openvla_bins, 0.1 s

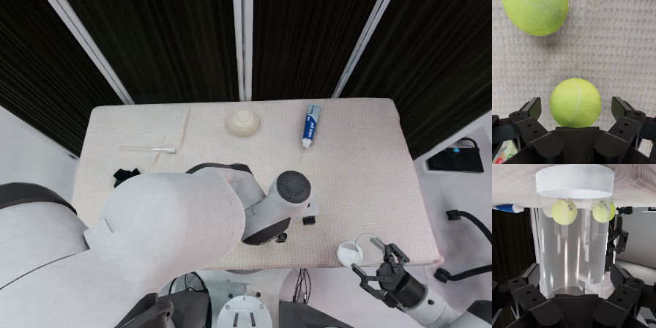R 321 242 719, -73 -64 24, -69 66 -30, 85. L 90 170 810, -1 39 92, 8 92 -39, 85. Camera 858, 1 -38 -92

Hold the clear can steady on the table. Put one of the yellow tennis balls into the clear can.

128 128 128 128 128 128 135 128 128 128 128 127 127 135
